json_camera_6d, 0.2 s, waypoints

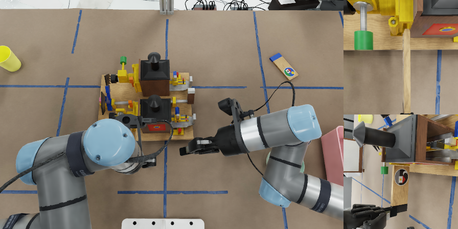R 34 102 614, -82 28 50, 57 23 79, 1. L -105 150 654, 0 35 94, 100 -3 1, 8. Camera 796, 1 -35 -94
{"right": {"position": [0.034, 0.102, 0.614], "rotation": [-0.107, -0.933, 0.342, 0.566, 0.226, 0.793], "gripper": 0.001}, "left": {"position": [-0.105, 0.150, 0.654], "rotation": [-0.031, -0.938, 0.345, 1.000, -0.029, 0.011], "gripper": 0.008}}

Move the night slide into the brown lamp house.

{"right": {"position": [0.034, 0.102, 0.614], "rotation": [-0.107, -0.933, 0.342, 0.566, 0.226, 0.793], "gripper": 0.001}, "left": {"position": [-0.105, 0.145, 0.656], "rotation": [-0.033, -0.941, 0.338, 0.999, -0.032, 0.008], "gripper": 0.000}}
